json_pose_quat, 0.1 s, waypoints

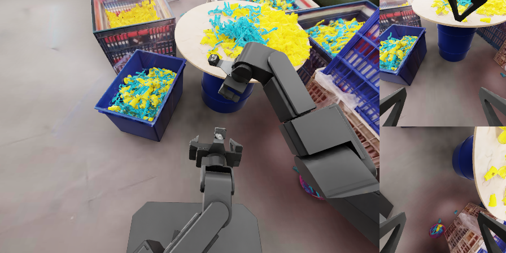R 638 -121 155, 38 0 -92, 82 -46 34, 99. L 443 -50 109, 88 -7 -47, -8 -100 0, 100. Base. Camera 217 23 596, 49 1 -87, 2 -100 0
{"right": {"position": [0.638, -0.121, 0.155], "rotation": [0.102, 0.838, 0.509, 0.167], "gripper": 0.099}, "left": {"position": [0.443, -0.050, 0.109], "rotation": [0.020, 0.857, -0.033, 0.514], "gripper": 0.100}, "base": [0.000, 0.000, 0.000]}

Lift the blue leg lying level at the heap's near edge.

{"right": {"position": [0.639, -0.121, 0.155], "rotation": [0.104, 0.838, 0.507, 0.170]}, "left": {"rotation": [0.021, 0.857, -0.035, 0.514], "gripper": 0.099}, "base": [0.019, -0.007, 0.000]}
